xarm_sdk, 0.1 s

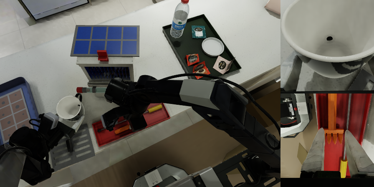R 325 22 71, 1 25 -97, 100 -4 0, 28. L 454 209 60, 58 -76 -29, -79 -61 0, 83. Camera 174 48 717, 34 -16 -93, -42 -91 0
right.set_servo_cartesian([325.3, 21.7, 70.7, -179.7, -14.2, 87.5])
right.set_gripper_position(243)
left.set_servo_cartesian([453.9, 209.2, 60.0, 180.0, -73.4, -52.5])
left.set_gripper_position(712)

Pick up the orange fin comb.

right.set_servo_cartesian([323.8, 21.2, 69.3, -179.6, -14.0, 87.6])
right.set_gripper_position(238)
left.set_servo_cartesian([452.7, 209.3, 56.9, 178.4, -73.1, -51.0])
left.set_gripper_position(514)
